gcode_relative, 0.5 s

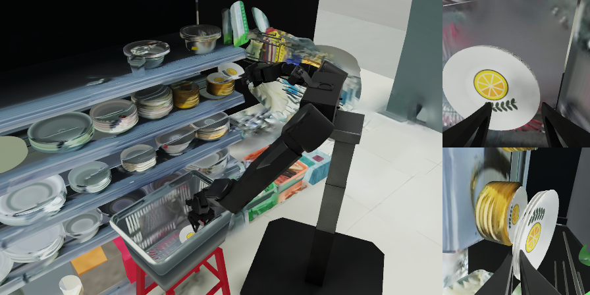R 419 -346 114, 90 -25 -36, 35 -8 93, 7. L 421 157 -418, 5 11 -99, -44 -89 -12, 58. Camera -118 1235 844, 31 -77 -56, -93 -37 0

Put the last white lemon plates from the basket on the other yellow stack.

T1 G91 G1 X34.4 Y-11.5 Z-15.3 A0.2 B0.7 C-3.6 S0.0
T2 G91 G1 X0.4 Y1.5 Z-20.5 A0.0 B0.0 C0.0 S59.6
